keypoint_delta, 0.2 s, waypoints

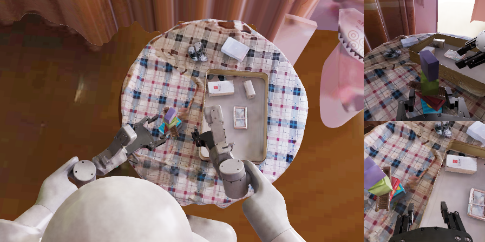R 72 1197 340, -22 68 70, 95 0 31, 47. L -63 1203 345, 76 24 60, 62 0 -79, 53. Camera 1295, 0 96 29, 100 0 0

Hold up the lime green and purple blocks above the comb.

R500500500504500501496500499 L512503509503500497497500504
